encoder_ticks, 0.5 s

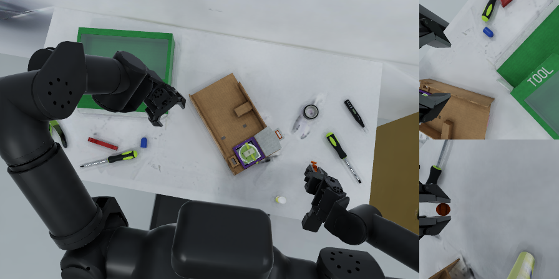R joints -35 -86 90 -134 83 4 47, 262 -293 58, 48 1 -88, 10 99 7, 22. L joints 44 158 11 -116 -137 10 28, 344 184 174, -16 -19 -97, 77 -64 0, 75. Camera 153 29 1191, 13 3 -99, 17 -98 0
1652,1074,3073,523,2997,2094,2582,22,2552,3840,2169,725,484,2160,2367,75

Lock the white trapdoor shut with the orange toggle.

1479,1187,2921,676,2376,1897,2671,0,2552,3840,2169,725,484,2160,2367,75
